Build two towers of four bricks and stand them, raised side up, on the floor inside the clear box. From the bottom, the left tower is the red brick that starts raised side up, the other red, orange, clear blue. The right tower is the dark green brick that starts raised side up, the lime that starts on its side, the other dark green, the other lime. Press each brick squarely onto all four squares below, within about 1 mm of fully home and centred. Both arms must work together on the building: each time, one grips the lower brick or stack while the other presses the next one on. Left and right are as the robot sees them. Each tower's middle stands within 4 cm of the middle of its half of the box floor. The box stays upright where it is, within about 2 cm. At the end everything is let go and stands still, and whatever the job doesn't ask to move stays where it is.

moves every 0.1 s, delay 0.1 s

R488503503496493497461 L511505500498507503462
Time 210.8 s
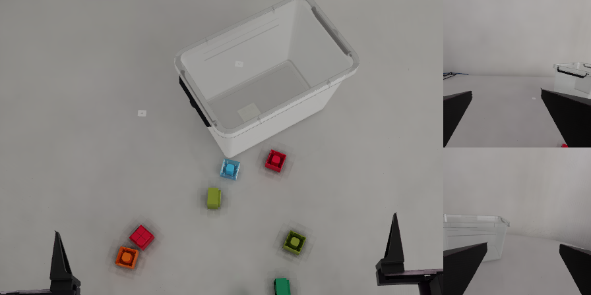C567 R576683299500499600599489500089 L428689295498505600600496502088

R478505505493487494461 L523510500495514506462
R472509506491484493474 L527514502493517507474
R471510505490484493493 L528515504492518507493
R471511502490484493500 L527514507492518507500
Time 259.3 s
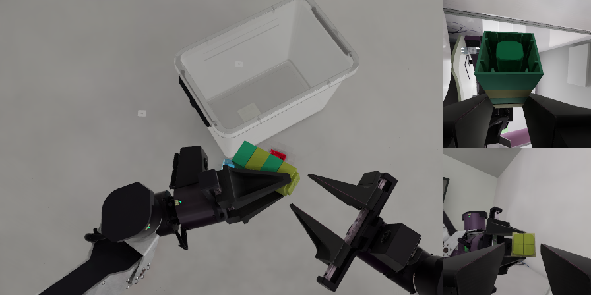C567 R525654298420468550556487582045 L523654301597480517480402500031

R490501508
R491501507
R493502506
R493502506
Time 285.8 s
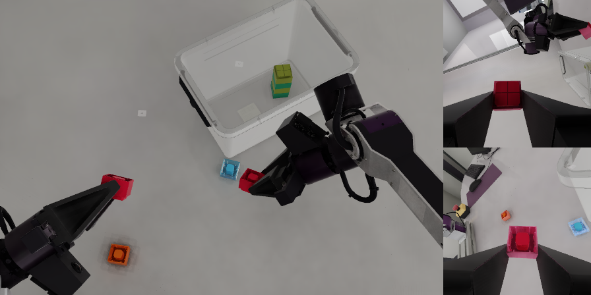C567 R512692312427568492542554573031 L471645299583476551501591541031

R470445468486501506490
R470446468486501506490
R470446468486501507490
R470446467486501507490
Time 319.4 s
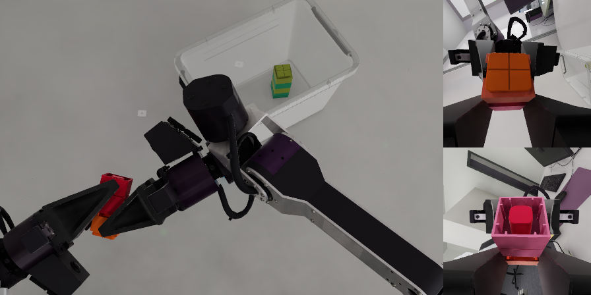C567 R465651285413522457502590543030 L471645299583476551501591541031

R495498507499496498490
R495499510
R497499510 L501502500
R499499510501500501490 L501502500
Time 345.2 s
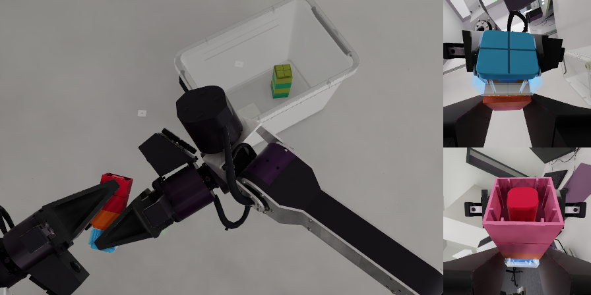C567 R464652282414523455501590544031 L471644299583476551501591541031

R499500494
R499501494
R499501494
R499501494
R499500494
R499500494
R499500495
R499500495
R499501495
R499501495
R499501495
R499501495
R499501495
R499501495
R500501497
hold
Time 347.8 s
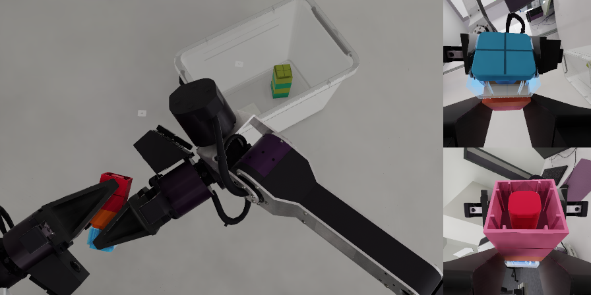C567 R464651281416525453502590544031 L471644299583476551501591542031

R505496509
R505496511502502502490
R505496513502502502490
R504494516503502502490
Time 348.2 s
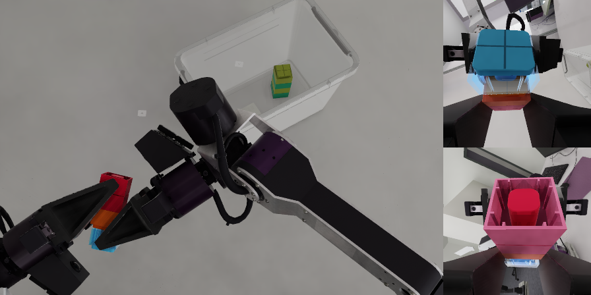C567 R465651281416525452502590543031 L471644299583476551501591542031

R502492520503503502490
R500491521503503502490 L501502499
R500491521503503502490 L501503498
R501491520504504503490 L502504497
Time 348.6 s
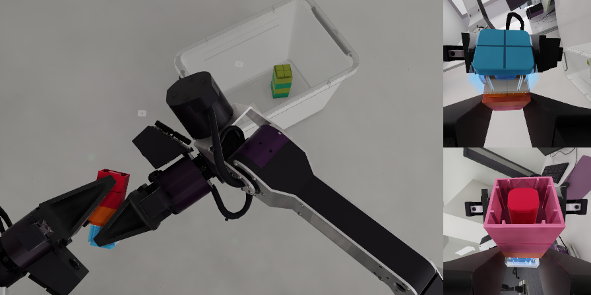C567 R464651282417525451502590543031 L471643299581475552501591542031

R502491520505504504490 L504504496
R503494514504504504490 L504504495500503501490
R503496509503503503490 L505504495499503501490
R504497506503503503490 L505504494499504501490
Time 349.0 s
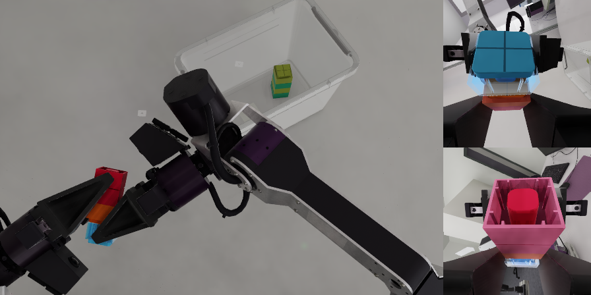C567 R464651283417525450502590543031 L470644300581475554500591542031

R504496505502503502490 L504502494500503501490
R503497503502503502490 L503501495
R503497501502503501490 L503501495
R502498499501502501490 L503500496
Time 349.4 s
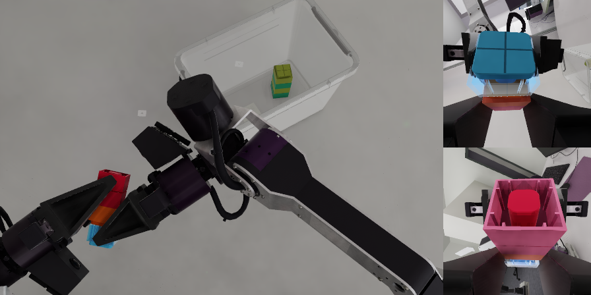C567 R464652283416524451501591542031 L470644300582476553501591541031

R502499497 L502499497
R501499498 L501499498
R501498499 L501499498
R501497501
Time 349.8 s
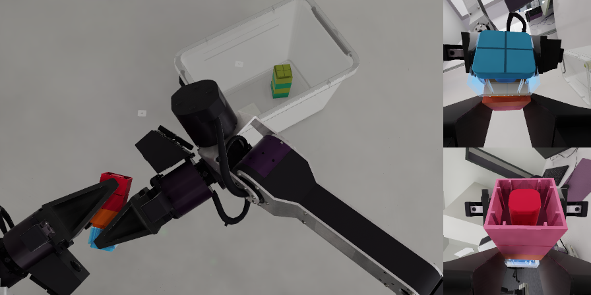C567 R464652282415524452501590543031 L471645299582476551501591541031

R501497501
R501497501
R501498501
R501498501
R501498501
R501498501
R501498501
R501498501
R501498501
R501498501
R501498501
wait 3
R500500499
R500502498501502500490
R500501497
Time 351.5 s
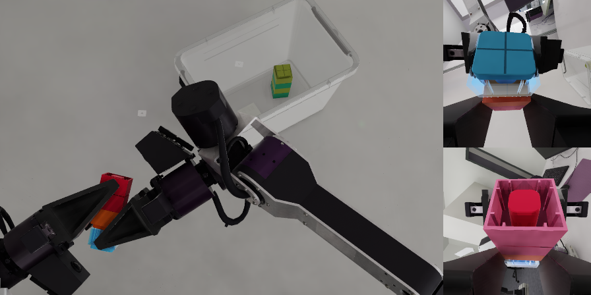C567 R464652282415524453501590543031 L471644299582476551501591541031

R500502496
R499501497
R499501498
R499501498
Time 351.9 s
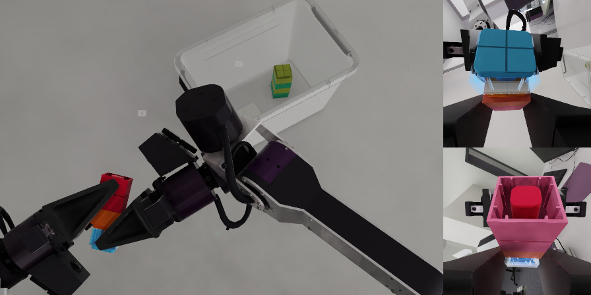C567 R464652282414524455502590544031 L471644299582476551501591541031

R499501498
R499501498
R499501498
R499501498
R499501498
R499501499
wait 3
R498501500
R496502501
R496501504
R497499507
R498499509
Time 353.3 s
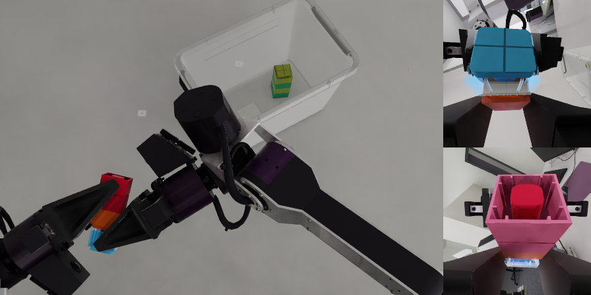C567 R464652281414524455502590544031 L471644299583476551501591541031

R499498510501501501490
R501498508
R503498508
R504498509
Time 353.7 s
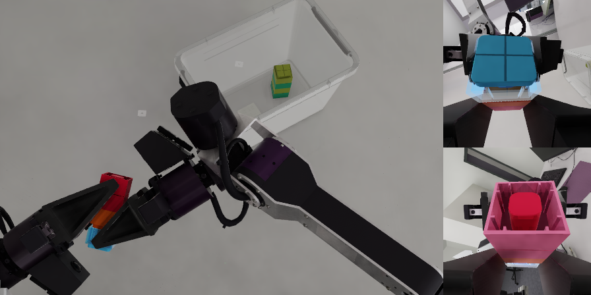C567 R464651282414525454503590543031 L471644299582476551501591541031

R505498509502501501490
R506497511
R506496513
R504495517502502501490
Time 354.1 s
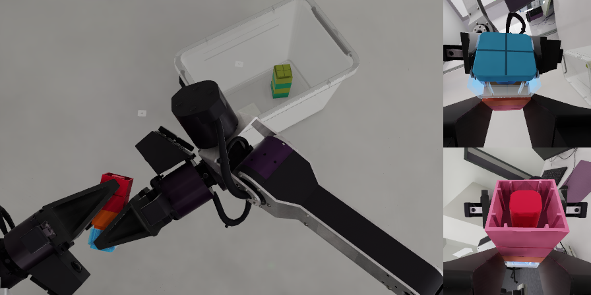C567 R464651282415525453502590544031 L472644299583476551501591541031

R502493521503503502490
R500492522503503502490
R500493522503504502490 L501503498
R501494518503503502490 L501503498
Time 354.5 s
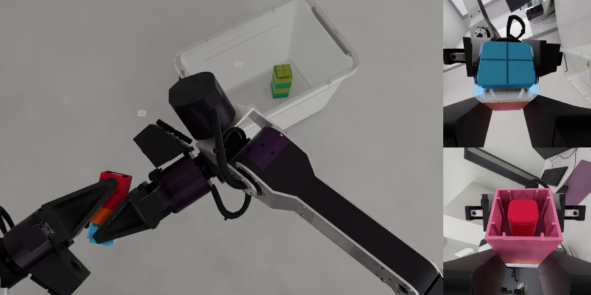C567 R464651283416525453502590544031 L471644299582475552501591542031

R503494517503503502490 L502504497
R503496512502503502490 L503504497
R503499508502503502490 L503504497
R503500505502503502490 L503504496500503501490
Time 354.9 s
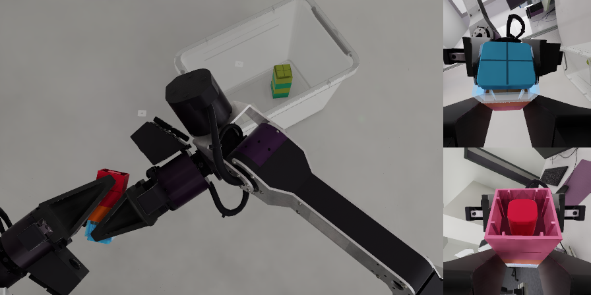C567 R463651284416525452502590543031 L470644300581475553501591542031

R503500503501503501490 L503502496500503501490
R502499501 L502501497
R502500500 L502501497
R501501498500501501490 L501500498
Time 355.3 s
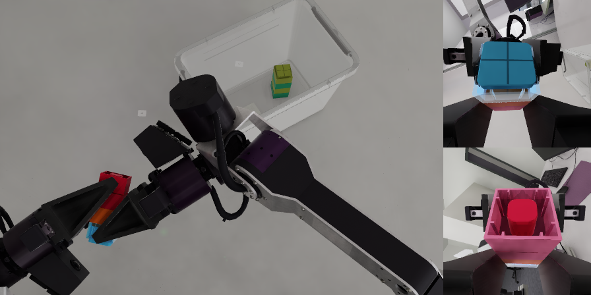C567 R464651283415524453502590543031 L471644299582476552501591541031

R501501496 L501500498
R501501497
R501500498
L500498500
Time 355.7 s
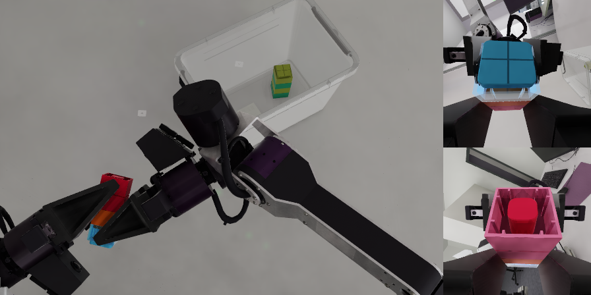C567 R464652283414523454501590543031 L471645299583477551501591541031

L500498500
hold
L500498500
L500498500
R501496506
R502493513502500500490
R502491519504500501490
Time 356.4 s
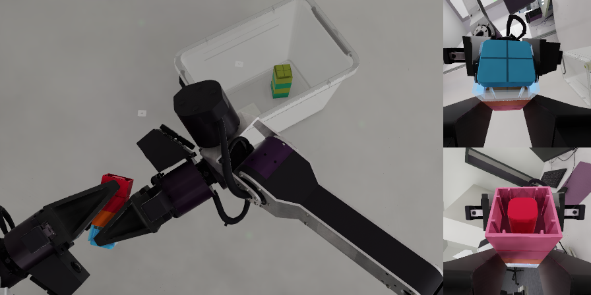C567 R464651283415524454502590543031 L471644298583476550501591542031

R501491523504501502490
R501493523503503502490 L501503499
R502494522503504502490 L502504498
R503494520503504502490 L503505496499503501490
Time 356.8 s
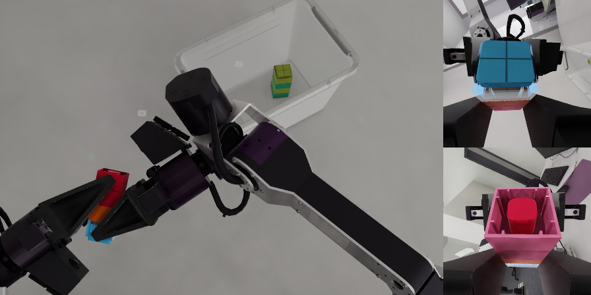C567 R464650284416525452502590544031 L470643300581474553501590543031

R504494520504504503490 L503506496499503501490
R504497514503504503490 L504506496499503501490
R503500509502503502490 L504506495499503502490
R504501506501503502490 L504506495499503502490
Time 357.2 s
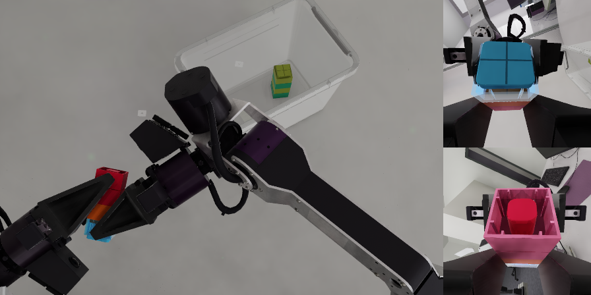C567 R463650284416524451501590544031 L470643300581474553501591542031

R503500504501503501490 L503504495499503501490
R503500502 L503503495
R502501501501502501490 L502502497
R501501499 L502501497
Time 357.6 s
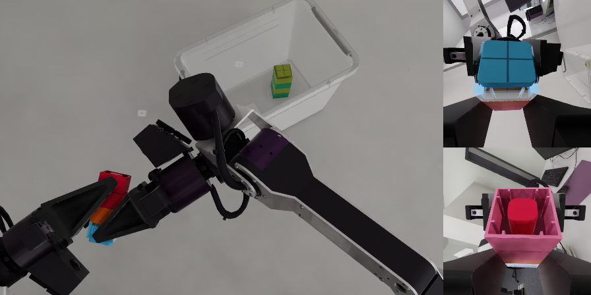C567 R464651283415524452501590543031 L471644299582476552501591541031

R501501497500501501490 L501500498
R501502496
R501502498
hold
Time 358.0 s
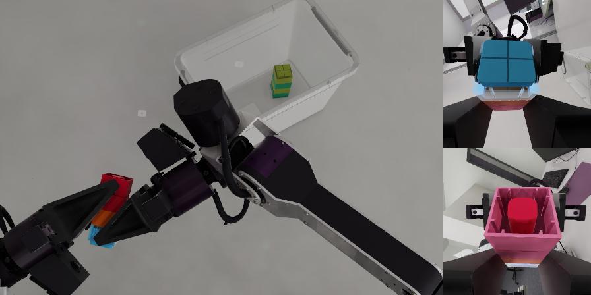C567 R464652283414523454501590543031 L471645299583476551501591541031

hold
hold
R500501500499500499516
R500501500499500499515
R500500500500500500513
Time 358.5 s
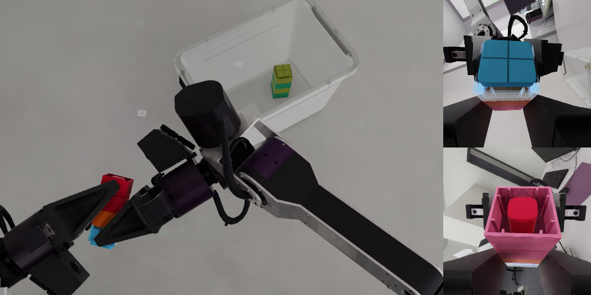C567 R464652282414523454501590543038 L471645299583476550501591541031

hold
hold
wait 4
R513497508502500500500 L498502498494497501490
R526493514505499499500 L495503496488494501490
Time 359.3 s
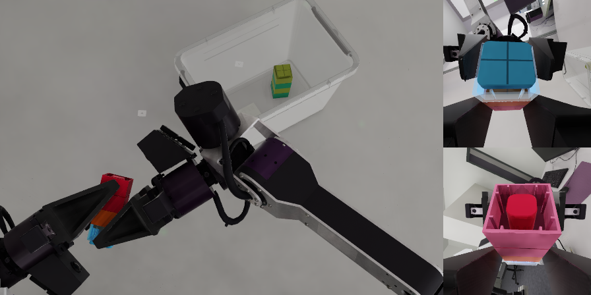C567 R464652282414523454501590543045 L471645299583476550501591541031

R526491516505500500500 L495499494491494501490
R519490514510500500500 L495496492491494501490
R514495510517499499500 L494500493486492501490
R511495509520499499500 L494501491485491502490
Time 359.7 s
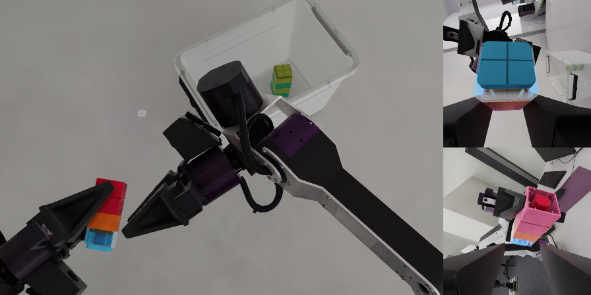C567 R473649285416529455499584555045 L469648298577489563497598520031

R509499509519498498500 L495500490486492502490
R507502508518498498500 L496502491485492501490
R506501507518498498500 L496504493484492501490
R505501505519498498500 L497504494484492501490
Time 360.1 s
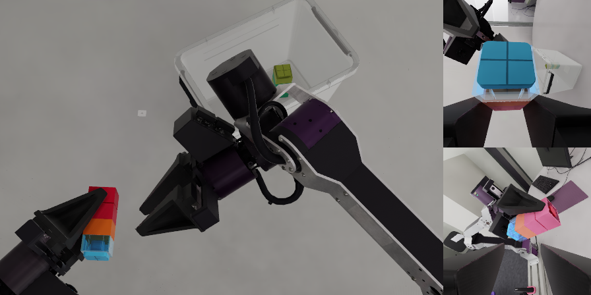C567 R477647286417539461497567574045 L466651297569504572495600499031

R505499503520498498500 L498504495483492502490
R503498499520498499500 L499505494483492502490
R502494494521497500500 L499506495483493501490
R501493492521496500500 L499508496483493501490
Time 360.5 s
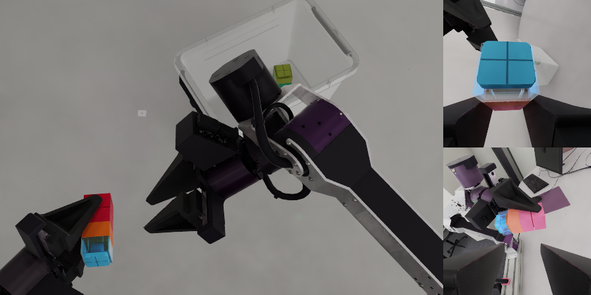C567 R479649289419551471497546589045 L464654295558523578496596474031

R499495492521497499500 L499509497482492502490
R498497493521497499500 L500509497482492502490
R498497491521496500500 L500509497482493502490
R498497492520496500500 L500510498482493502490
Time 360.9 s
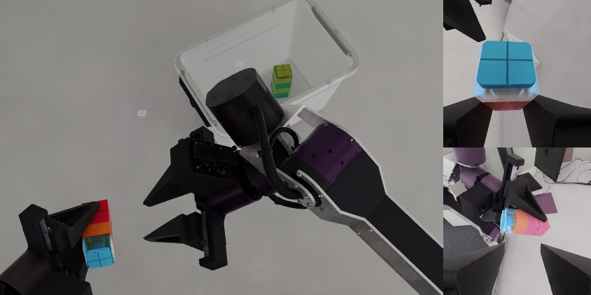C567 R479647286420558484493518598045 L463658293548543576500587451031

R498498492520497499500 L500509499482492502490
R497498493521497499500 L500510499482492502490
R496498492521496499500 L500510498482492502490
R495499493520496499500 L499511499482492502490
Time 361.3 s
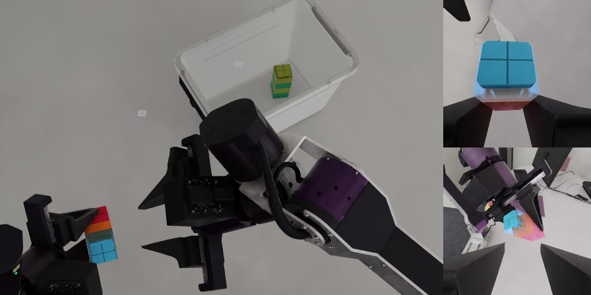C567 R478647284421561499488486598045 L461662292538563567508570429031

R495501494520496499500 L499510499482492502490
R497501495512498500500 L500507501488495502490
R496502496506499500500 L501504501493497501490
R495503500506499500500 L500504500493497501490
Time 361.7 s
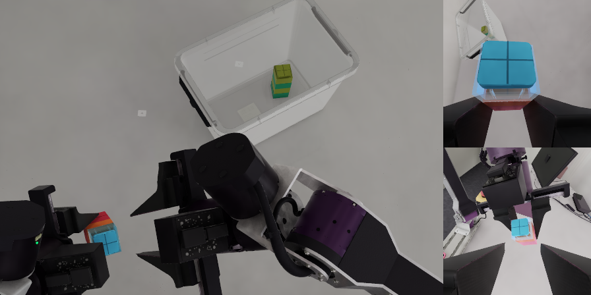C567 R476647283421561510485466593045 L461666291532576557515555418031

R493505500507498500500 L500504499493497501490
R494506500506499499500 L500505500493497501490
R494505500506499499500 L500505500493497501490
R495503499505499500500 L500504500494498501490
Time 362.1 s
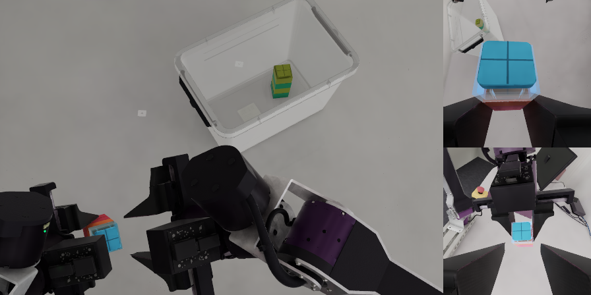C567 R474649283421560513484458589045 L461667291529581551519548414031

R497502499 L500502501497499501490
hold
hold
hold
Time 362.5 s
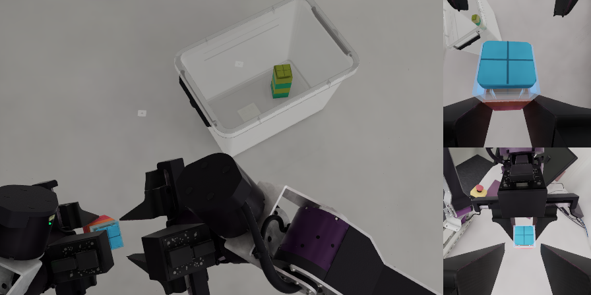C567 R473650282421559515483456588045 L461668291528583549519545413031

R493503502
R487506502
R486508502
R486513503500499498500
R487513504
